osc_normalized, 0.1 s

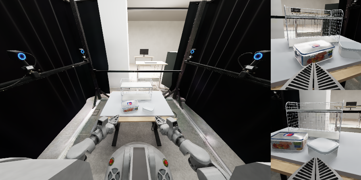R 328 -143 105, 91 33 -26, 34 -94 0, 0. L 329 179 106, 91 -33 -25, -35 -94 0, 0. Base. Camera -123 26 621, 87 1 -49, 1 -100 0

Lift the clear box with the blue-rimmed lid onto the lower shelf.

[0.000, 0.000, 0.000, 0.000, 0.000, 0.000, 1.00, 0.000, 0.000, 0.000, 0.000, 0.000, 0.000, 1.00, 0.030, 0.003, 0.000]
